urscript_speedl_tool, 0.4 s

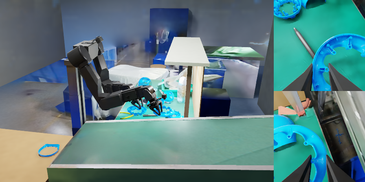R 154 686 1453, 48 83 -30, -52 -1 -86, 27. L 31 739 1669, 53 77 -36, -52 -4 -85, 29. Camera 818, 0 34 94, 100 0 0

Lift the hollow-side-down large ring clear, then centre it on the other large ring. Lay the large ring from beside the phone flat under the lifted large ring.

speedl(in_tool([0.002, 0.001, 0.000, 0.00, 0.00, 0.00]), a=5) # right
rq_move(255) # right
speedl(in_tool([0.064, 0.100, 0.072, -0.23, 0.00, 0.31]), a=5) # left
rq_move(255) # left
